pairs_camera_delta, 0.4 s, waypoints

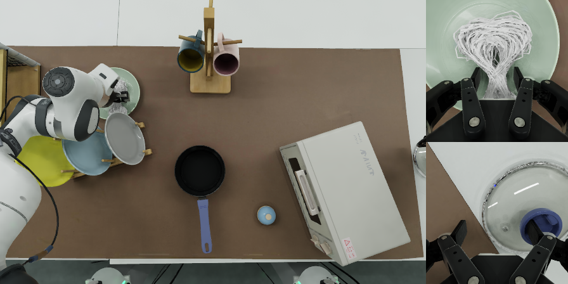R 784 28 832, 1 13 99, 91 42 -6, 87. L -357 -153 862, -3 -5 100, 99 -11 2, 55. Camera 864, 1 -12 -99

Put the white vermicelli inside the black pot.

R: position x=-7 y=+1 z=-5 rotation rx=+0.1 ry=-0.7 rz=+0.0 grip=-1 | L: position x=+0 y=+0 z=+0 grip=-28
